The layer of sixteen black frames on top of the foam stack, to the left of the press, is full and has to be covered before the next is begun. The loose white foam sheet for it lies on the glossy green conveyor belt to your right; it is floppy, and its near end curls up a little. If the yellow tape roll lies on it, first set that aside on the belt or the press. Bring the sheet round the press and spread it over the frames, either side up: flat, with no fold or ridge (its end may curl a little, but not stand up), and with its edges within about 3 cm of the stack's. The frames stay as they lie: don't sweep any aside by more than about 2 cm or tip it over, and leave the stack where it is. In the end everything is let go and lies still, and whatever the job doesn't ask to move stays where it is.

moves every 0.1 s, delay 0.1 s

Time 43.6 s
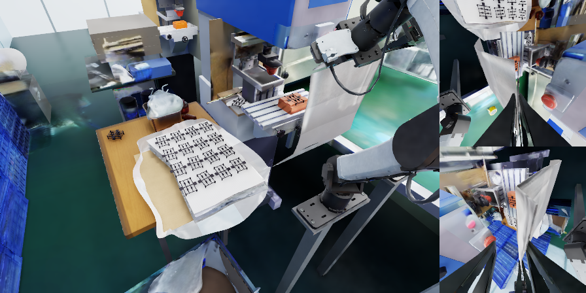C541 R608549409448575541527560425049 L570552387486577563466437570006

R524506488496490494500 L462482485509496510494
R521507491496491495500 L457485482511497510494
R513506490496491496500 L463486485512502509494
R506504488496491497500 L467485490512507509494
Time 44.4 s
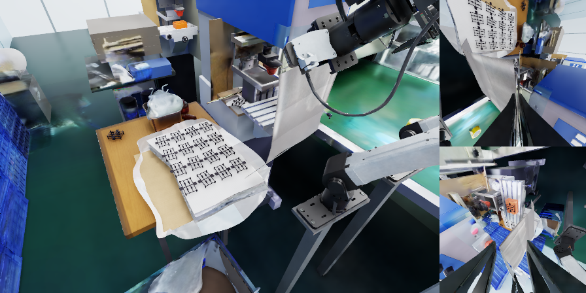C541 R614550409448577536535558427049 L546548375469566569464425556006

R503503492497498499500 L466491491508507508494
R502502494 L476492496507508507494
R502501496 L477489496507509509494
L475487493507508511494
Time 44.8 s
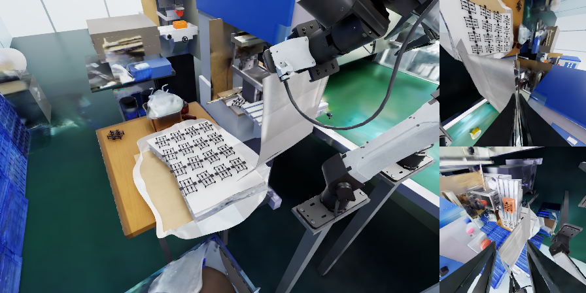C541 R615550407448579533538556426049 L535549371469562572465422552006

L466486486508504511494
L473488491506504509494
L473488492506505509494
L470487491506504510494
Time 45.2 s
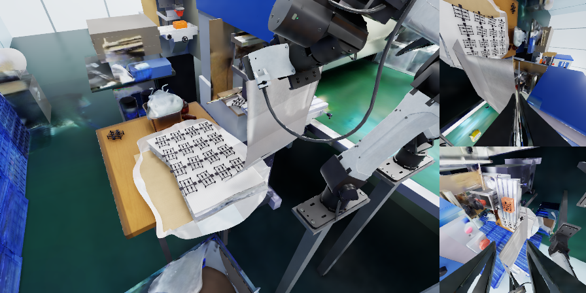C541 R615551406448579533538556426049 L525550366469558576467419548006

L464485486507502511494
L472488490505502509494
L469488495505503509494
L465487498505503510494
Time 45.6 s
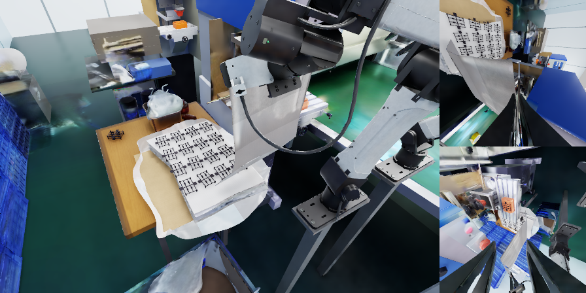C541 R615551406448579533538556426049 L516549362468553578469416544006

L455486497505502511494
L464488497504501509494
L462488500504501509494
L460486504504501509494
